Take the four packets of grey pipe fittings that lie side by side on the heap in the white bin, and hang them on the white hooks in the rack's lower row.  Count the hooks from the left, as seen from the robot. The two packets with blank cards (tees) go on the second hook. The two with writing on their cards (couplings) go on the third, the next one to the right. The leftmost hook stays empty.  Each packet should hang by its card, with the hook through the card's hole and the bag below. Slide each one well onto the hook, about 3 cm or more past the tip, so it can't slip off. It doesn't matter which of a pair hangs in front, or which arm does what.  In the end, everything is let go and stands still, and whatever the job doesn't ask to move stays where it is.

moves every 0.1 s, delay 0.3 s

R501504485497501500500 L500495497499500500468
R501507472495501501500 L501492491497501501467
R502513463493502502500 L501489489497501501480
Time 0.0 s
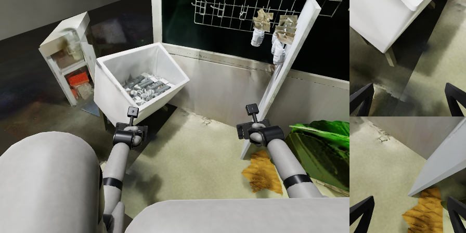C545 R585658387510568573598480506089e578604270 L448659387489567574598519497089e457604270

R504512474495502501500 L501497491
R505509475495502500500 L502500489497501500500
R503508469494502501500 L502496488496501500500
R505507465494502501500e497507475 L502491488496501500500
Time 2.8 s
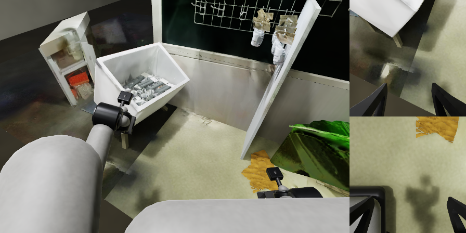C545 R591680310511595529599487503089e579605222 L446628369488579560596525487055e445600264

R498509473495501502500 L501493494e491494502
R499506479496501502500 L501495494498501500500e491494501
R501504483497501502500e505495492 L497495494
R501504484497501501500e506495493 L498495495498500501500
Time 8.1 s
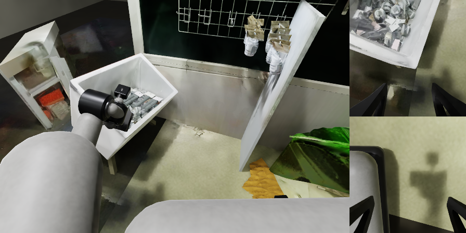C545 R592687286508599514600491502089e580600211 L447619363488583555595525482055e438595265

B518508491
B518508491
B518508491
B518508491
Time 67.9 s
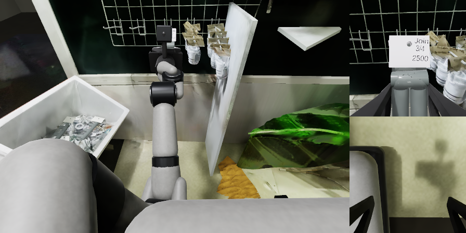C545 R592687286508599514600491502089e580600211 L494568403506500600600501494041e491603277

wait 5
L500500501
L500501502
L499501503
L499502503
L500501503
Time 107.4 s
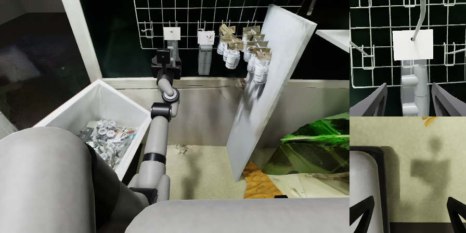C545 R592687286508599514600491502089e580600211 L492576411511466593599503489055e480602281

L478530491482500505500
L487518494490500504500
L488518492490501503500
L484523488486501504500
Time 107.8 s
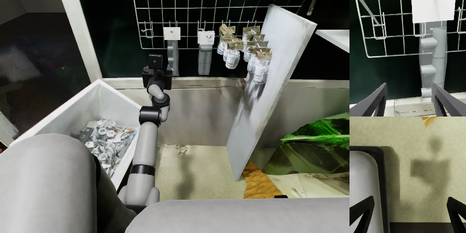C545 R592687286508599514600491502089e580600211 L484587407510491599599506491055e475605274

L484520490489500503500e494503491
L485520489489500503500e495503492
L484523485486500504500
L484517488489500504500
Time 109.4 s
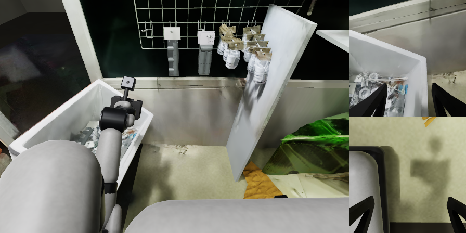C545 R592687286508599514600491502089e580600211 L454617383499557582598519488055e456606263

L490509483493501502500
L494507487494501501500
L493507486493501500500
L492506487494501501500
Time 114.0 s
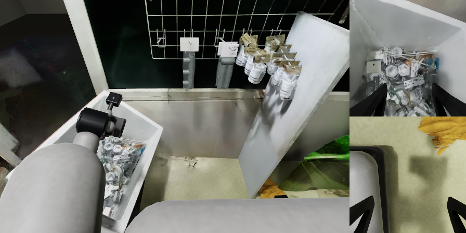C545 R592687286508599514600491502089e580600210 L440626364493578562596522483055e441600256

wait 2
L488509497498498503500
L477519493497497506500
L470524490496497508500
L467524489496496509500
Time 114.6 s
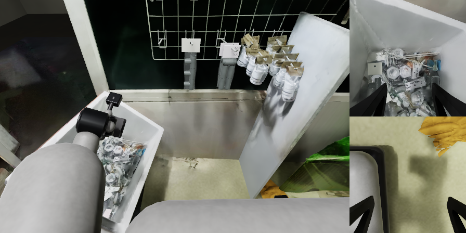C545 R592687286508599514600491502089e580600211 L440626364493579561596522483055e441600256

L466522490497496509500
L467521490497496509500
L467522490496496509500
L467522492497496509500
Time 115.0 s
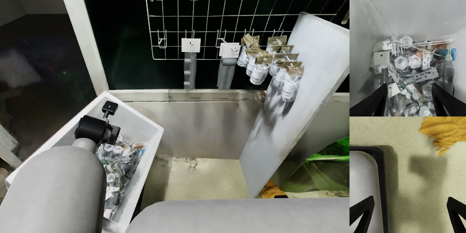C545 R592687286508599514600491502089e580600211 L431635361485581557594529484055e439599254

L469521493497496509500
L472525496497497507500
L476526501498498506500
L480524504498498505500
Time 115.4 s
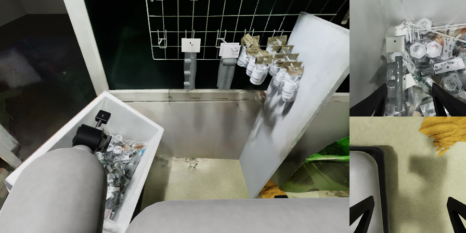C545 R592687286508599514600491502089e580600211 L418644357474582552592537487055e438599253

L489509505500499503500
L494507508
L494510510
L492513509
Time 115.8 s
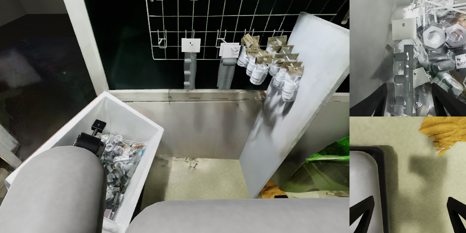C545 R592687286508599514600491502089e580600211 L409654356467582546590542488055e438598254

L495510508
L496506507
L497505506
L497506505
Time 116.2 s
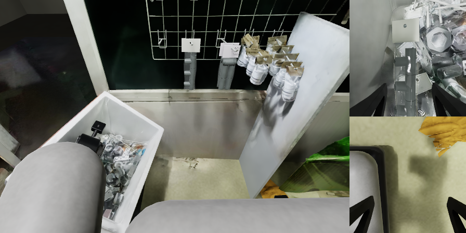C545 R592687286508599514600491502089e580600211 L407659358468582547590542488055e438598257

L497506505
L497505506
L498504505501500502500
L499501504
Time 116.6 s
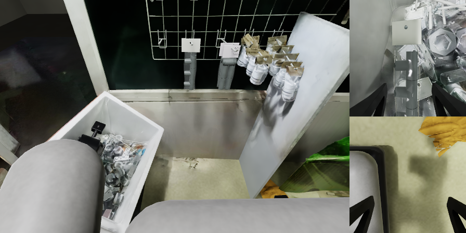C545 R592687286508599514600491502089e580600211 L406661360468582547590542488055e439598259

L500500502
L500500502
L500500502
hold
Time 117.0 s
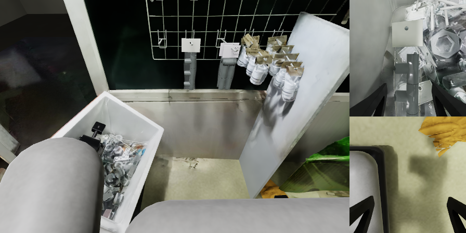C545 R592687286508599514600491502089e580600211 L405663361467582547589543488055e440598261

hold
hold
hold
hold
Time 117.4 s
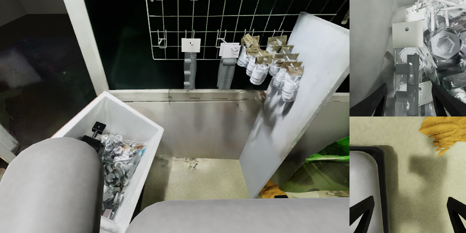C545 R592687286508599514600491502089e580600211 L405663361466581548589544488055e440598261

L496507506500499501500
L492513510
L493513511
L494509510
L496507508
L497506506
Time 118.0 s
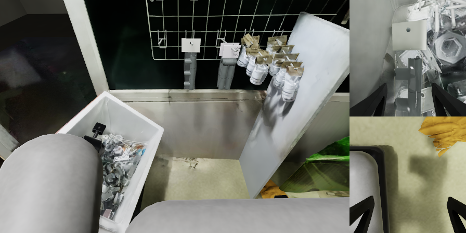C545 R592687286508599514600491502089e580600211 L403666363465581547589545489055e441598265

L499505504
L499504504
L498505504
L498505503
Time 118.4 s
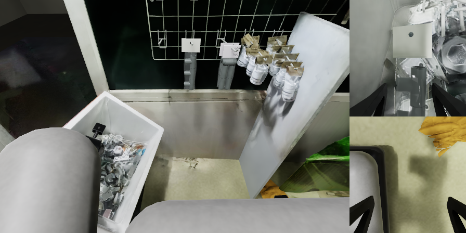C545 R592687286508599514600491502089e580600211 L401670366465581547589545489055e442597269

L498504503
L499503503
L499501502
hold
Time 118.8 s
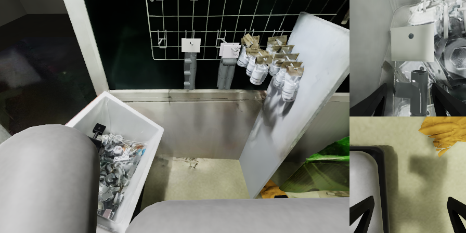C545 R592687286508599514600491502089e580600211 L400672367465581547589545489055e443596272

hold
hold
hold
L500501500500499500460
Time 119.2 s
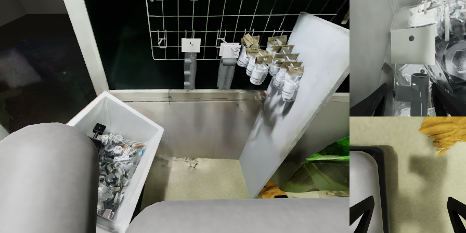C545 R592687286508599514600491502089e580600211 L400672368465581547589545489055e444595273

L500501500500499500460
L500500500500500500460
L500500500500500499460
L499500499500500499460
L509481491
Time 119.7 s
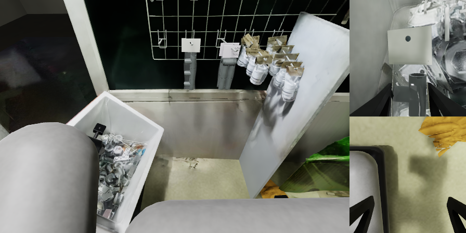C545 R592687286508599514600491502089e580600211 L400672368465581547589545489044e444596273

L519462484
L526457484501502499490
L527464484502502497490
L533469493506503493490
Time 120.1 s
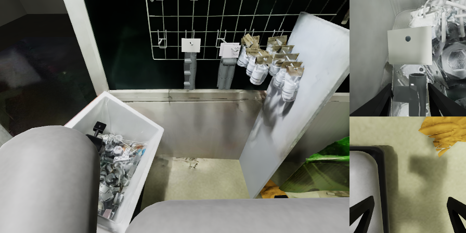C545 R592687286508599514600491502089e580600211 L403666367464580548589545490044e443597269

L540470502509504491490
L545472508510505489490
L548473510511505488490
L548473512512505488490
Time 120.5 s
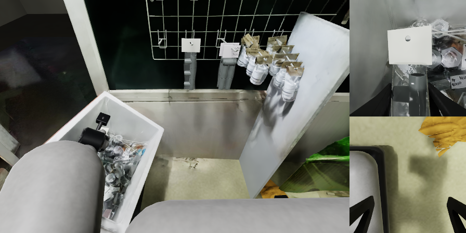C545 R592687286508599514600491502089e580600211 L415649365470578555590542490044e441600258

L548473512513505487490
L548472513513505487490
L548472513513505488490
L549471513513505488490
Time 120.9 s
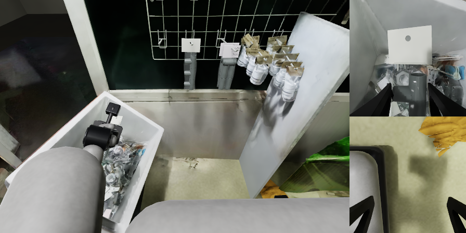C545 R592687286508599514600491502089e580600211 L434638369486571569595530489044e446603254

L550471513513505488490
L548470513513505488490
L549469513513505488490
L529482507507503492490
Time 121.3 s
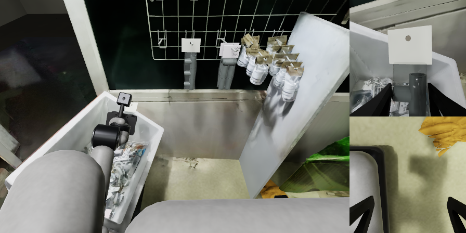C545 R592687286508599514600491502089e580600211 L453626375502558582598516486044e453607253

L510494502502501497490
hold
hold
hold
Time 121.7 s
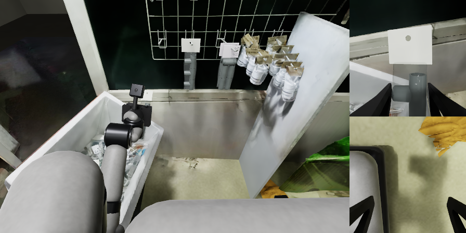C545 R592687286508599514600491502089e580600210 L468617379514545588598506481044e459609254

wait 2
B497498500
B494494500
B491491500
B489488500
B488486500
B487486500
B487486500
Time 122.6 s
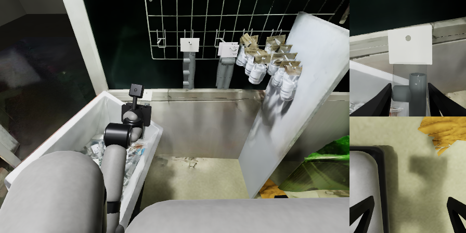C545 R592687286508599514600491502089e580600211 L468617379513545588598507482044e459609254

B487486500
B487486500
B487486500
B487486500
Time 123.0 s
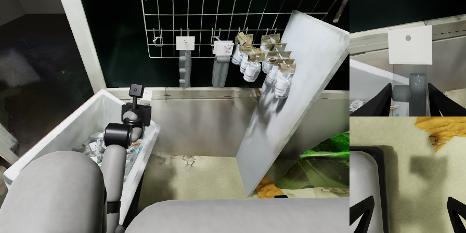C545 R592687286508599514600491502089e580600211 L468617379513545588598507482044e459609254

B488486500
B488486500
B488486500
B487486500
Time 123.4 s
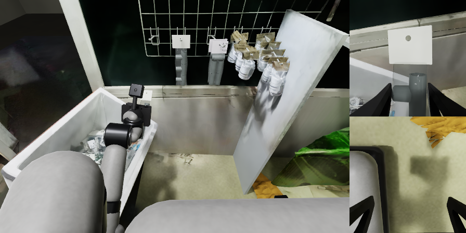C545 R592687286508599514600491502089e580600211 L468617379513545588598507482044e459609254

B487485500
B487485500
B487485500
B487486500
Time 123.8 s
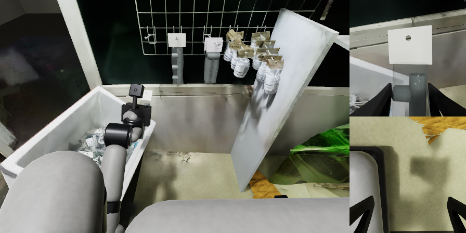C545 R592687286508599514600491502089e580600211 L468617379513545588598507482044e459609254

B488486500
B488486500
B488486500
B487486500
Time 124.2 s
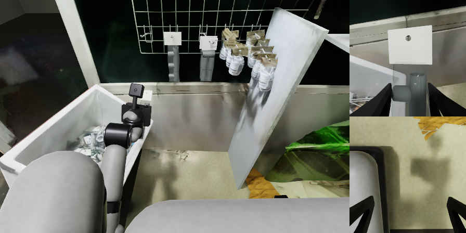C545 R592687286508599514600491502089e580600211 L468617379513545588598506482044e459609254

B487486500
B487486500
B487486500
B488486500
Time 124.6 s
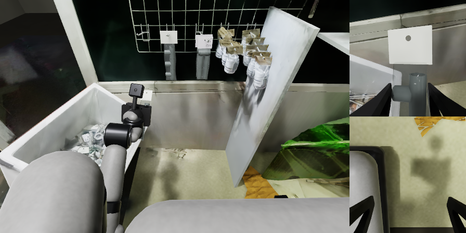C545 R592687286508599514600491502089e580600211 L468617379513545588598506482044e459609254

B488486500
B488486500
B487486500
B487485500
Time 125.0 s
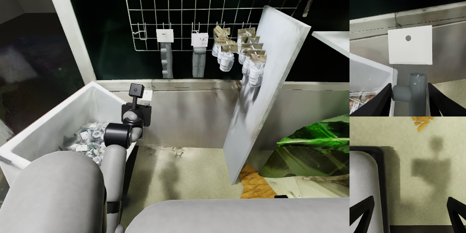C545 R592687286508599514600491502089e580600211 L468617379513545588598506482044e459609254

B487485500
B487485500
B487486500
B487486500
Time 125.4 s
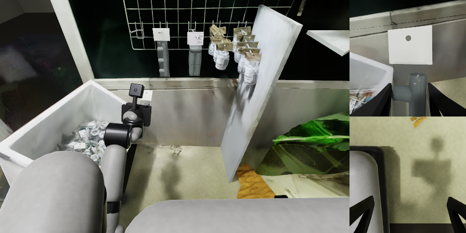C545 R592687286508599514600491502089e580600211 L468617379513545588598506482044e459609254

B487486500
B491489500
B494493500
hold
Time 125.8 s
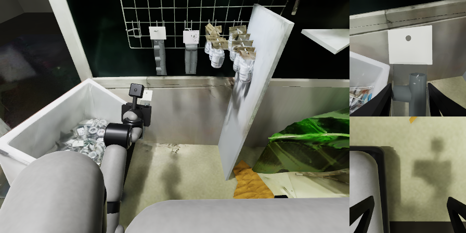C545 R592687286508599514600491502089e580600211 L468617379513545588598506482044e459609254

hold
hold
hold
L501495503502499500490e504501502
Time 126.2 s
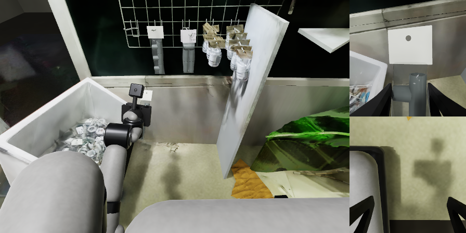C545 R592687286508599514600491502089e580600211 L468617379513545588598506482044e460609254

L505479512506497501490e513502509
L511456523512494503490e524502520
L518433531517493504490e534500529
L517415533521492504490e539496535
L514407527522490503490e540493536
L513411519520490502490e537490533
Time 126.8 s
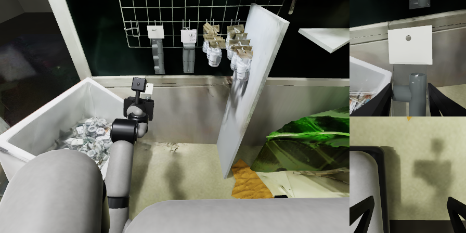C545 R592687286508599514600491502089e580600211 L470608384507537593599511488044e466609258

L510424511516492502490e530489527
L505450506510495501490e519492517
L502478502505498500490e508496507
L501494501
